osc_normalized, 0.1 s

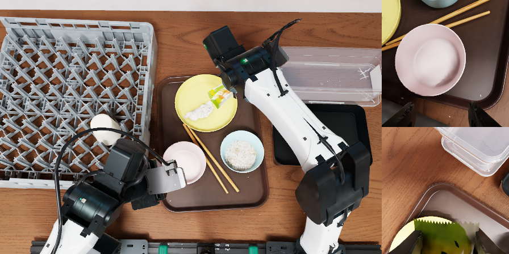R 428 -107 181, 45 -33 -83, -78 -59 -19, 33. L 172 108 155, 31 -46 -83, -94 -27 -19, 41. Camera 44 39 902, 32 1 -95, 1 -100 0

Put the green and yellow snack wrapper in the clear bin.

[0.040, -0.183, -0.016, 0.019, 0.022, -0.097, 0.39, 0.014, -0.022, 0.031, -0.023, -0.037, 0.010, 0.10]
